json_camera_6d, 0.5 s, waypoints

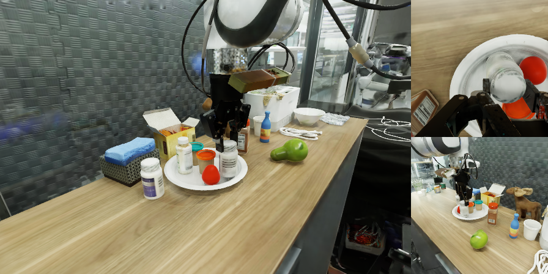R 52 19 513, 4 92 38, -78 27 -56, 39. Camera 298, -3 -93 -37
{"arm": {"position": [0.052, 0.019, 0.513], "rotation": [0.625, 0.274, -0.731, -0.779, 0.272, -0.565], "gripper": 0.039}}

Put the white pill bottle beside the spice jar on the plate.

{"arm": {"position": [0.047, 0.022, 0.510], "rotation": [0.605, 0.275, -0.747, -0.795, 0.249, -0.552], "gripper": 0.000}}
